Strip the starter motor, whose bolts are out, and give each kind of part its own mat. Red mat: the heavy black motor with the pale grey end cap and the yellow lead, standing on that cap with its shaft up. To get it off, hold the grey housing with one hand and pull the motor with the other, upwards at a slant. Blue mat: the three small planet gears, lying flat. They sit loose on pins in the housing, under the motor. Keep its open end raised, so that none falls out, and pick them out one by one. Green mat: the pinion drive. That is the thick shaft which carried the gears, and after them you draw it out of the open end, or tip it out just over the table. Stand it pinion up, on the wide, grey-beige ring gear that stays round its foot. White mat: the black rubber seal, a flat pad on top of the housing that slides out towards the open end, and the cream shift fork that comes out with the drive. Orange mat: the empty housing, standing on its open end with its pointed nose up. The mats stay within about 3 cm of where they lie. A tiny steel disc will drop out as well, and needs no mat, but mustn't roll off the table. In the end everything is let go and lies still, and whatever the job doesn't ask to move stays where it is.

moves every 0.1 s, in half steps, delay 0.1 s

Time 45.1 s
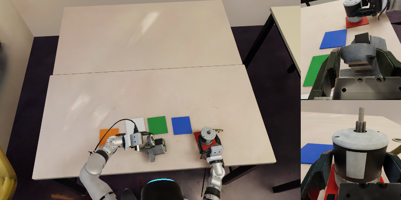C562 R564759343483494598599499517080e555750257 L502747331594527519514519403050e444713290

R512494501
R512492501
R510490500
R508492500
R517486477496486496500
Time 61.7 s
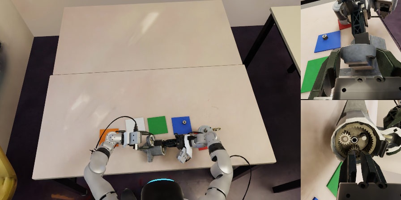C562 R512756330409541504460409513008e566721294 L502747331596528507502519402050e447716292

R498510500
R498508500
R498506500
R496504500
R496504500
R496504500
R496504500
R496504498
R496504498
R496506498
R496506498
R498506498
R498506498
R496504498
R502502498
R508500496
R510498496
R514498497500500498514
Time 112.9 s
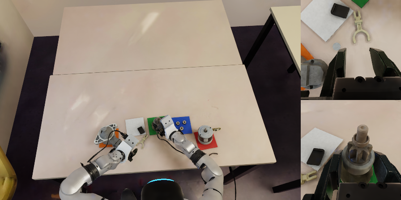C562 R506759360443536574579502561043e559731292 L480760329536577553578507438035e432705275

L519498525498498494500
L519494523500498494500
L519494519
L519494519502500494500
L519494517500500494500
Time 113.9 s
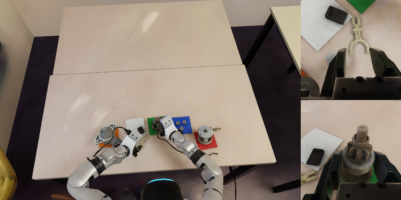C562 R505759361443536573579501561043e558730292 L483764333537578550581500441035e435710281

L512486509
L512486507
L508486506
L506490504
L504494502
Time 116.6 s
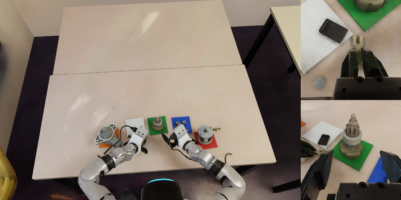C562 R519750346442536573578499562071e577726281 L491771341534575558587500450008e442718287

R515496489
R515498487
R510498490
R506500496
R504502500
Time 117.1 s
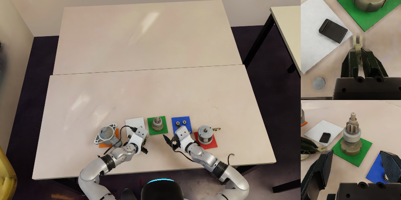C562 R520748344442536573578499562071e579724279 L491771341534574558587500450008e442718286

R506502500
R506504500
R506504500
R504502500
hold
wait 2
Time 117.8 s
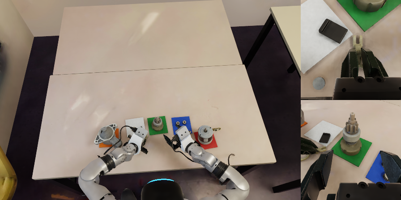C562 R521749344443536573579500562071e579724279 L491771341534574558587500450008e442718287

hold
L500494500
L500488500
L492464510498492500493
L487436525498484498493
L478436547500470496493
L471454559500462496493
L461480568500454498493
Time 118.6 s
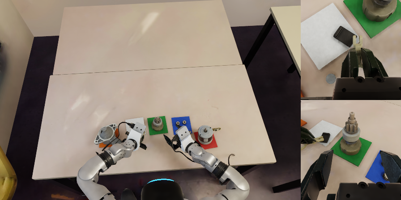C562 R521749344443536573579500561071e579724279 L487764345526576559591500459008e442715288

L457490572500452498493e531524519
L470492551502466498493e524526511
L468490549502470498493
L466486550504472500493
L472492549504472500493
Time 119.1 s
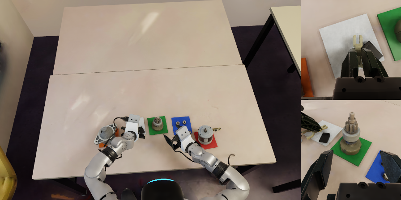C562 R521749344443536573579500561071e579724279 L480765356508578561599500487008e448719291

L478488537504478498493e522512509
L489494528506486498493e518516505
L491498520506492500493
L491502516506494500493
L495502514504496498493
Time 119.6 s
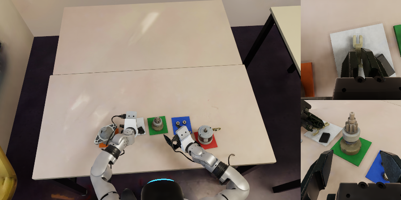C562 R521749344443536573579500561071e579724279 L476768359501579562600501497008e452721292

L499500514506496498493
L501502512
L502502510
L502500510
L502502506
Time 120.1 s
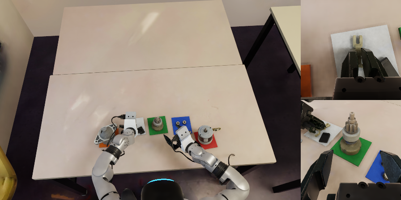C562 R521749344443536573579500561071e579724279 L476770361501577563600500499008e453723292

L502502504
hold
hold
hold
hold
hold
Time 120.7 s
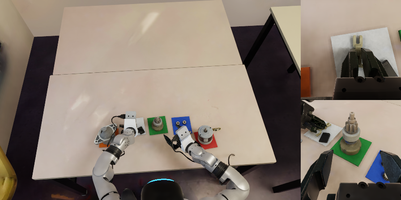C562 R521749344443536573579500561071e579724279 L476770361501577564600500499008e453723292

hold
hold
L500500498498502500517
L500500498498502500517
L502492502500500500512
L502484504
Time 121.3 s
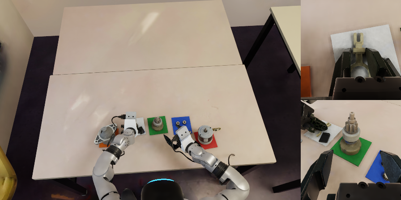C562 R521749344443536573579500561071e579724279 L476770361500578563600501498023e452722292

L503458488502502498500
L505432472504504496500
L518428453508516494500
L533442437510526492500e452514458
L530460455510522492500e469520467
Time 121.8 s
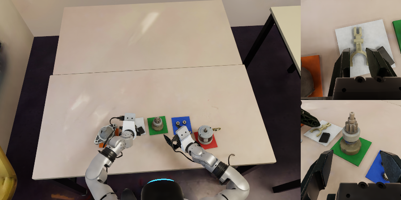C562 R521749344443536573579500561071e579724279 L476764354503578563600502493024e446721289

L526454463514520495500
L513450471516516497500
L516458461514518497500
L517468477510512494500
L515472481508510494500
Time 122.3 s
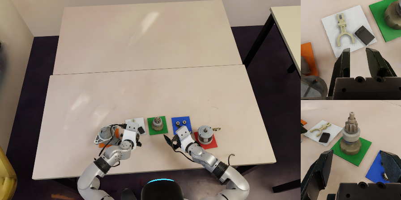C562 R521749344443536573579500561071e579724279 L480759343514574565598501478024e440723282

L511474482508508494500
L509474480508508496500e491508484
L509474484506508494500e495510486
L504474490508506496500
L500474494508504498500
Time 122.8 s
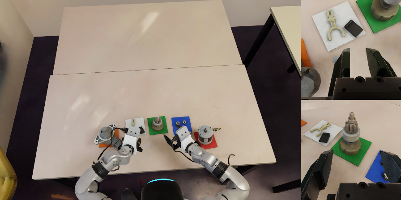C562 R521749344443536573579500561071e579724279 L482757338521573565596499471024e438724278

L502478494508504498500
L502480492506504498500
L502484494506502498500
L500484498
L498488502
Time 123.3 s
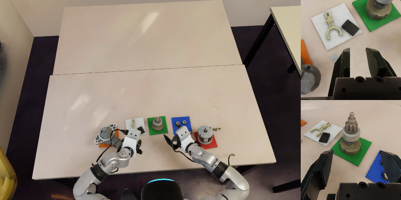C562 R521749344443536573579500561071e579724279 L483755335523571566594500467024e436724277

L498488504
L498488506
L498488506
L498490504
L498494502
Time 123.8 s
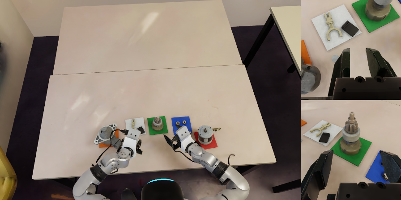C562 R521749344443536573579500561071e579724279 L483754336523570567595500467024e436724276

L498498502
hold
hold
hold
hold
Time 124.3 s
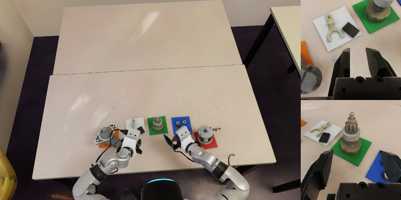C562 R521749344443536573579500561071e579724279 L483753336523570568595500468024e436724276

hold
hold
hold
hold
hold
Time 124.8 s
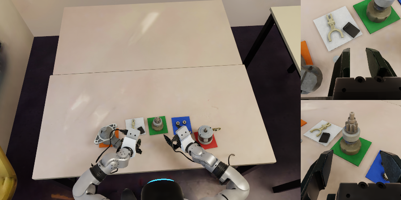C562 R521749344443536573579500561071e579724279 L483753336523570568595500468024e436724276

hold
hold
hold
hold
hold
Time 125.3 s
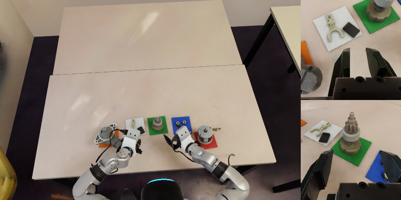C562 R521749344443536573579500561071e579724279 L483753336523570568595500468024e436724276

done
